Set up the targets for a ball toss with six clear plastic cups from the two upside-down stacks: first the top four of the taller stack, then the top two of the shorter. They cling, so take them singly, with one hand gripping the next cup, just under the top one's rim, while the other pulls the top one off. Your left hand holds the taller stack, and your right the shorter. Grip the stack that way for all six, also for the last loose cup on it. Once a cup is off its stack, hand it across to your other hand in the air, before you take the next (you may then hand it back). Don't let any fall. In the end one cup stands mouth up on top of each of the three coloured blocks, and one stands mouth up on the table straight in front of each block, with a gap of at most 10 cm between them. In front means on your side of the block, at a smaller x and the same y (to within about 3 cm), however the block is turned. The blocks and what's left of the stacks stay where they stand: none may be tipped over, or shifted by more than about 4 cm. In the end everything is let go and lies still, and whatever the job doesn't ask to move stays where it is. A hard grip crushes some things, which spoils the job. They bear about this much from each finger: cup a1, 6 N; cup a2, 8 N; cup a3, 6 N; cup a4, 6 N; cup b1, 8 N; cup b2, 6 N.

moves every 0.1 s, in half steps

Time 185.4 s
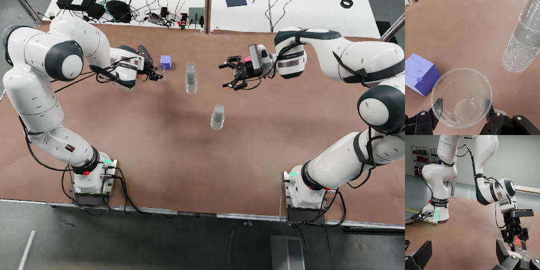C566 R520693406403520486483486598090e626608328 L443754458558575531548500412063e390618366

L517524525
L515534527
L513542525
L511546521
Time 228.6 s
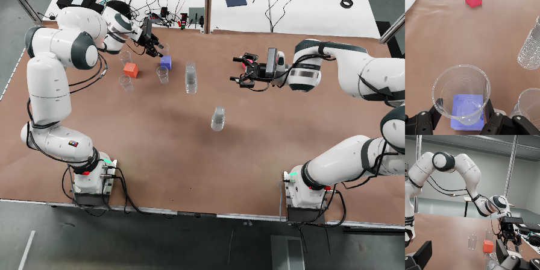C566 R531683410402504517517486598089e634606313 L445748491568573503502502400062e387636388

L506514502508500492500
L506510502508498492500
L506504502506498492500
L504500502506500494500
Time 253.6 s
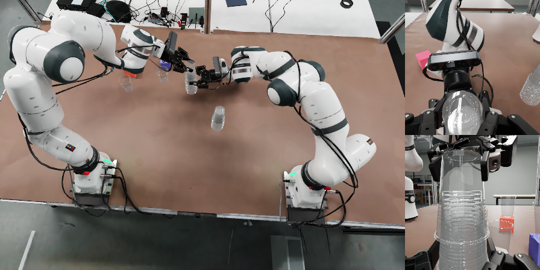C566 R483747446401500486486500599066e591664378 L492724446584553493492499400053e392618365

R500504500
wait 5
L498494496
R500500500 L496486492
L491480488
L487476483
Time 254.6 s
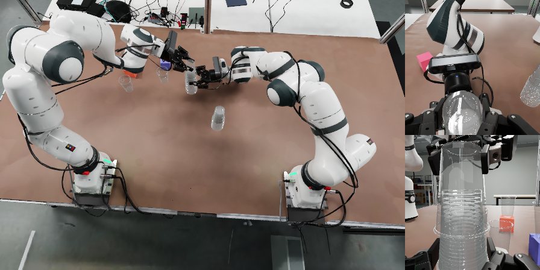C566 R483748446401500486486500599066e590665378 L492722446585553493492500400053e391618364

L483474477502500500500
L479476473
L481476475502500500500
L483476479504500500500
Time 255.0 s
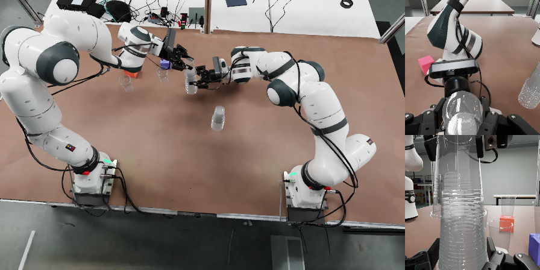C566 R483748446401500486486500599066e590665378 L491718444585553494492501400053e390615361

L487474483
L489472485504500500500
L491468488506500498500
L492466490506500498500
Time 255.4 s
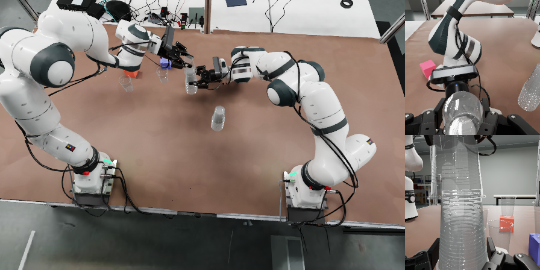C566 R483748446401500486486500599066e590665378 L491713444585552495492504400053e388614358

L494464492506500498500
L494466492506500498500
L494470492
L492482490
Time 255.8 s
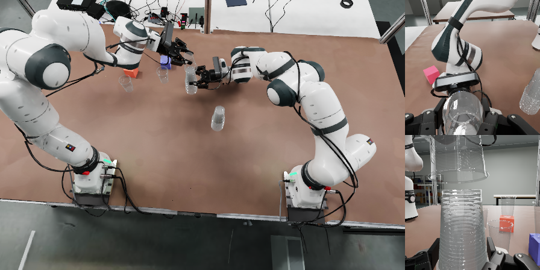C566 R483748446401500486486500599066e590665378 L491707444586551497492507401053e387612356

L492488490504500500500
L492490490
L494488492
L494486492504500500500
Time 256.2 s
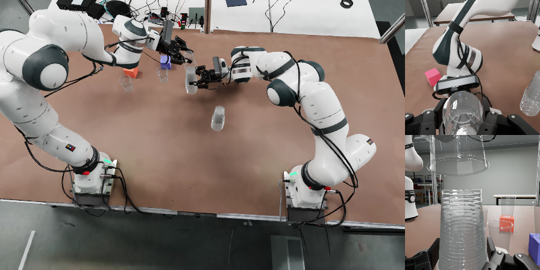C566 R483748446401500486486500599066e590665378 L491705444587550497492508401053e386612354

L494484492
L494490492
L492496492
L492502492
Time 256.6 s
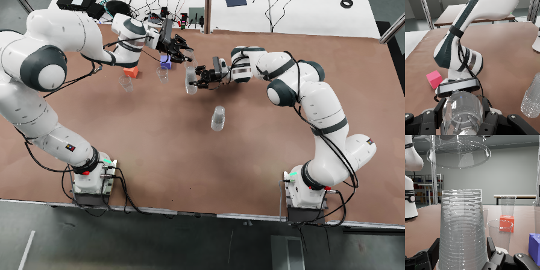C566 R483748446401500486486500599066e590665378 L491702444587550498492509401053e386611353

L492506492
L492506494
L494502496
L496500500
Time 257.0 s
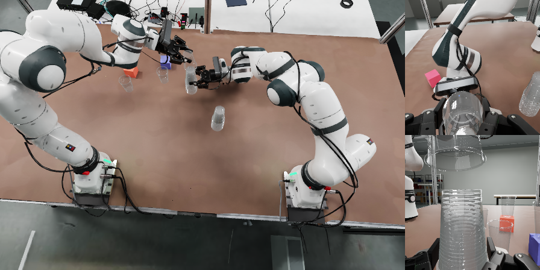C566 R483748446401500486486500599066e590665378 L491703443587550498492509401053e385611353

hold
hold
L498502504
L498502502
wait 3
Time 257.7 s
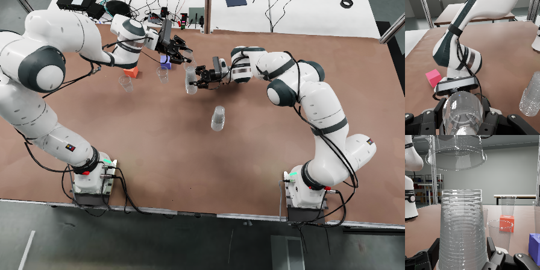C566 R483748446401500486486500599066e590665378 L490703443587550498493509401053e385611352

R500498498500498498523 L510486503500502496500
R500498498500498498523 L520470505499504490500
R500498498500500500522 L551466509497508478500
R496490498500500502509 L579466514494512466500
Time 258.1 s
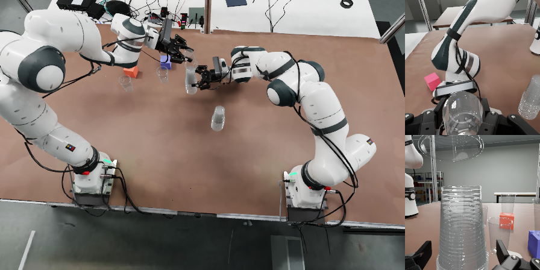C566 R483749446401502486486500599090e591665378 L493700442588547496491508401053e386611353

R518482499 L599472525492514456500
R540474504 L612488536492514452500
R540474504 L592504541494510462500
R562462499 L584508544496508466500
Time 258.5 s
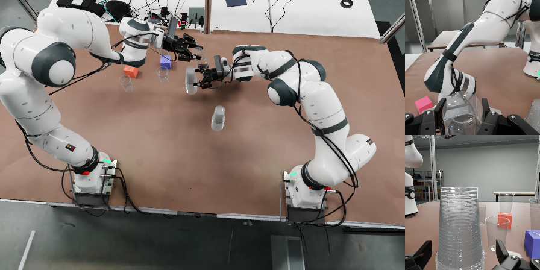C566 R486748448401503486486499599089e591663378 L504697442594531488486506401053e389615360

R576450496496502504500 L578502540496508466500
R568454493496502506500 L564496533499506472500
R571440486496508506500 L546496530473498483500
R573430478498512504500 L531498526448490493500
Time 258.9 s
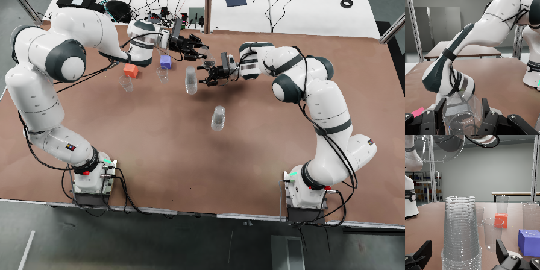C566 R495744449401503488488501599089e595657377 L510697444596523485484500401053e392619367

R569430473500512504500 L523496523436486497500
R568418467502516504500 L521494521424484502500
R568412465502522504500 L521494519414482502500
R568408465502526504500 L521496517406480505500
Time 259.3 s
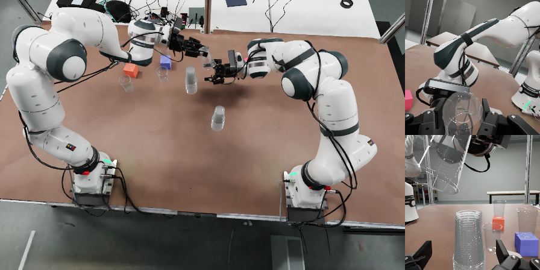C566 R503734447400504494494502600089e599645372 L510697445596522485494462408053e392620367

R570404466504530502500 L521498517402480505500
R572404464504530502500 L519500517402480507500
R572404464504532502500 L519502517402480507500
R572404464504532502500 L519502517402480507500
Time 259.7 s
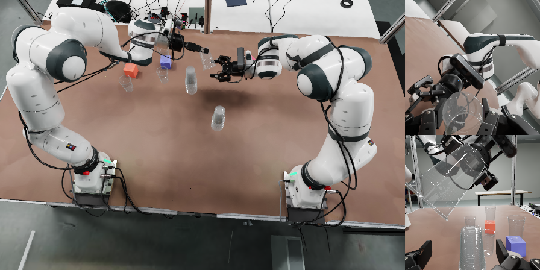C566 R512722444400505506506503600089e605630363 L510696445597521485507423437053e392620367

R570406464506532502500 L519502515400480507500
R570408464506530502500 L519504515402480507500
R568408465506530502500 L519504517402482507500
R568410465506530500500 L519504517400482507500
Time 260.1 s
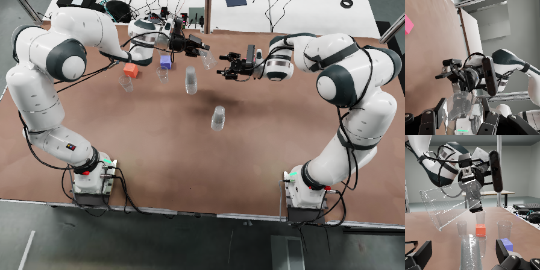C566 R521710441402507518519503598089e613618350 L510696445597521485518403483053e392620367

R568410465506530500500 L519506517400482507500
R566408463506530500500 L519506515400482507500
R566408461506528500500 L519506515400482509500
R562408459506528500500 L517504515402482507500
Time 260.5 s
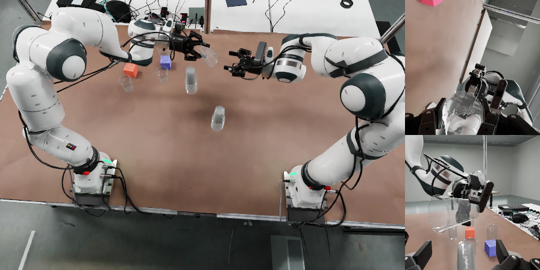C566 R530699438405509531531501595089e621610336 L510696445597520486524409535053e392620368

R562410459504528502500 L517504515388480510500
R560412461504526502500 L517504515374478512500
R542434466502520502500 L517506515370478513500
R525456473502512504500 L519506513374478512500
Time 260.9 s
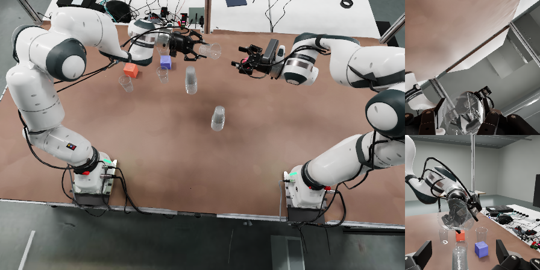C566 R538688435409509541541500591089e629606323 L510696446597520486523449583053e392620368

R491478488502506504500 L517506513414486506500
R462494506 L517506513450492501500
R435502523 L517506513478498497500
R414506538 L517506513488500495500
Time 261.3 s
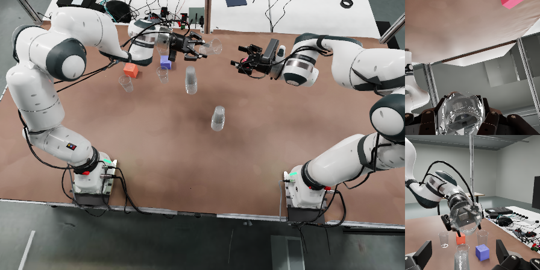C566 R535686434410508542542501591089e630606321 L510696445597520486519474595053e392620368

R414508544 L517506513492500494500
R412512550 L517506513494502494500
R418514550 L517506513496502494500
R426512548504504500500 L513504513
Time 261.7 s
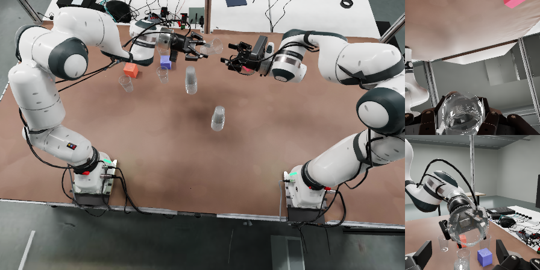C566 R524687438409508541542502591089e624608328 L512697446597518485519476595053e392622370

R436510541506504500500 L508502510
R452506532506506500500 L504498504
R459504528506506500500 L500494500
R465500526506504500500 L498494496
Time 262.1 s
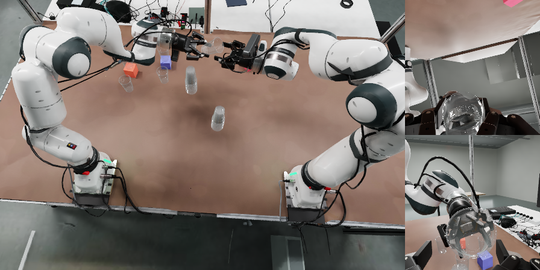C566 R518688442409509542542502591089e620609332 L513697448597517484520476595053e393623372

R467500524506504500500 L498496496
R469500522506504500500 L498496494
R469502520506504500500 L496496496
R467502520506504500500 L496496496
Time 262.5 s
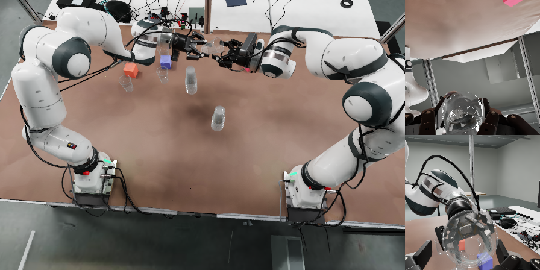C566 R515688443409509541542502591089e618610334 L513697448597517484520476595053e393623372

R467502520506504500500 L496496496
R473502517506504502500 L496498496
R479502515506504502500 L496498496
R485502513506504502500 L496498496
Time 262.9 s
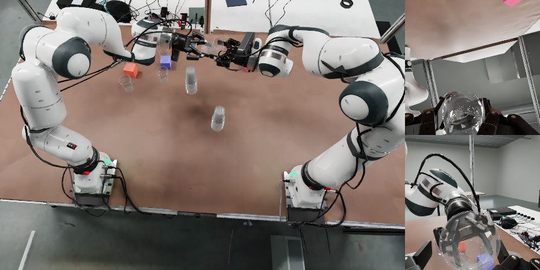C566 R513689444409509541542502591089e617611335 L513697448597517484520476595053e393623372

R487500511506504500500 L496498496
R489498511506504502500 L496500496
R490498508 L496500496
R494502506 L498502498
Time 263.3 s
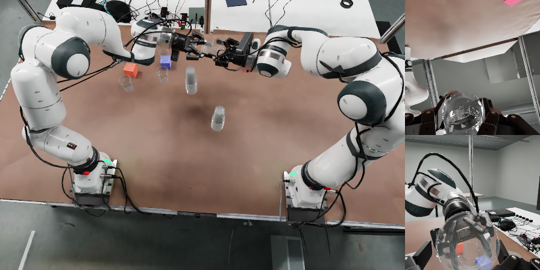C566 R512688445410507543543500590089e616611336 L513697447597517484520476595053e393623372

R498502504
hold
R502498502
R504496502
R504498502
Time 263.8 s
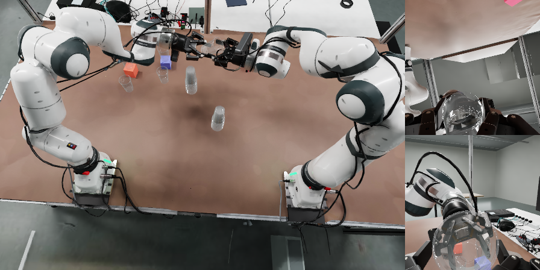C566 R511689446410507543543500590089e616611337 L513697447597517484519477595053e393623371

R504498500
hold
hold
hold
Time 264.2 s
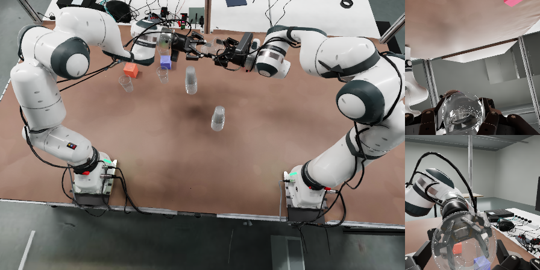C566 R511689446410507543543500590089e616611337 L512697447597517485519477595053e393623371

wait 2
R504500498500500504500
R506502500500498508500
R510506499501496512500
R512510499501496514500
R512514499501496512500
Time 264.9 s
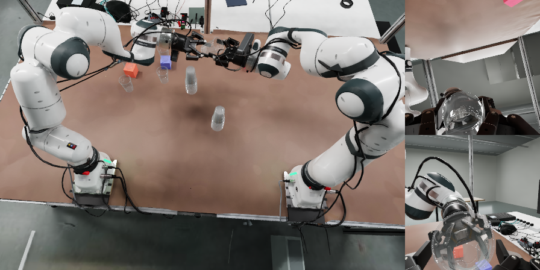C566 R512689446409503542542501591089e616612338 L512697447597517485519477595053e393623371

R508512500500498508500
R504508498
R502504498
R500500496
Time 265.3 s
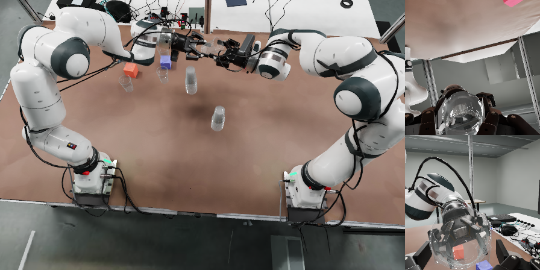C566 R513690446409501542542502591089e615612339 L512697447597517485519477595053e393623371

hold
R502502496
R502504498
hold
